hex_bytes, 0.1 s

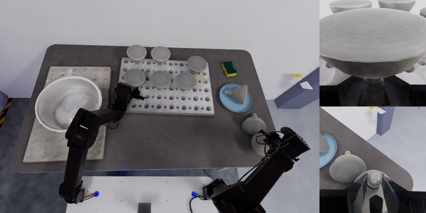R 584 747 220, 55 65 53, 69 0 -72, 23. L -82 882 557, 30 33 89, 94 1 -33, 33. Camera 925, 6 90 44, 100 -7 0

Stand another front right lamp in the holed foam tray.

7EA7927D484A7FF831FFF800800800800800800686
